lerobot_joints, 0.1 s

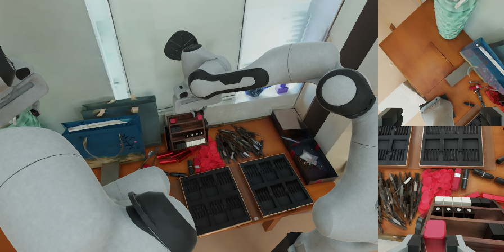R joints 2 41 54 -94 -31 106 -94, 451 133 213, -16 -12 -98, -37 93 -5, 20. L joints 35 -55 18 -136 15 82 26, 102 562 507, 0 0 -100, 91 -41 0, 78. Camera -259 118 965, 65 5 -76, 8 -100 0
{"right_j1.pos": 1.6, "right_j2.pos": 41.3, "right_j3.pos": 53.7, "right_j4.pos": -94.0, "right_j5.pos": -30.9, "right_j6.pos": 105.9, "right_j7.pos": -93.6, "right_grip.pos": 26, "left_j1.pos": 34.6, "left_j2.pos": -55.2, "left_j3.pos": 18.3, "left_j4.pos": -136.1, "left_j5.pos": 15.3, "left_j6.pos": 82.4, "left_j7.pos": 26.5, "left_grip.pos": 100}

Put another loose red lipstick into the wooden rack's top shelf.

{"right_j1.pos": 2.6, "right_j2.pos": 42.3, "right_j3.pos": 53.0, "right_j4.pos": -92.4, "right_j5.pos": -31.3, "right_j6.pos": 105.7, "right_j7.pos": -93.0, "right_grip.pos": 20, "left_j1.pos": 34.6, "left_j2.pos": -55.2, "left_j3.pos": 18.3, "left_j4.pos": -136.1, "left_j5.pos": 15.3, "left_j6.pos": 82.4, "left_j7.pos": 26.5, "left_grip.pos": 100}
